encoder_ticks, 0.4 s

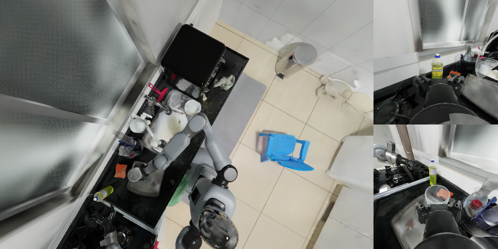R joints -148 -60 100 110 104 -16 21, 502 133 270, 46 68 -57, 83 -56 0, 90. L joints 117 -1 -64 -85 -78 1 37, 583 427 287, 77 -54 -34, -57 -82 0, 101. Camera 310 -274 1572, 4 -7 -100, -87 -50 0
366,1363,3182,3300,3226,1862,2282,90,3384,2036,1323,1085,1165,2058,2469,101

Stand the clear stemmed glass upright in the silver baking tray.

354,1358,3174,3294,3215,1871,2282,49,3384,2036,1323,1085,1165,2058,2469,101
